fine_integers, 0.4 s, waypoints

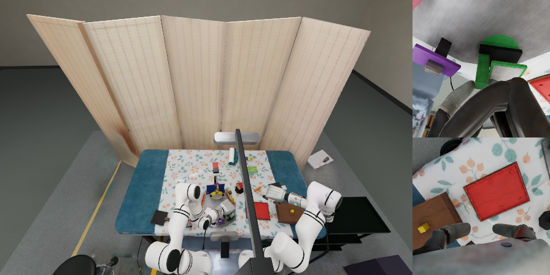R 327 -328 184, -1 -1 -100, 52 86 -1, 31, tips 1 94 117, -11 124 144, -15 84 77, -31 79 71, -50 84 67. L 281 -64 69, -42 -29 -86, 67 -74 -7, 16, tips 23 97 117, 49 113 137, 39 79 81, 55 75 68, 71 79 61. Camera -112 74 1216, 70 -1 -72, -2 -100 -1
32698,-32817,18438,-8399,-30159,136,3102,121,9420,11697,-1090,12423,14390,-1464,8365,7750,-3133,7877,7109,-4987,8394,6684,28066,-6444,6852,27099,10709,-7869,1556,2346,9721,11706,4888,11254,13730,3873,7936,8055,5475,7466,6805,7063,7880,6145

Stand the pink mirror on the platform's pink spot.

32696,-32821,18437,-8492,-30262,99,3717,132,9454,11629,-1091,12314,14361,-1464,8365,7750,-3132,7878,7105,-4987,8394,6684,28066,-6444,6252,27101,10719,-7892,0,2349,9718,11712,4884,11205,13711,3873,7936,8054,5474,7466,6805,7063,7880,6145
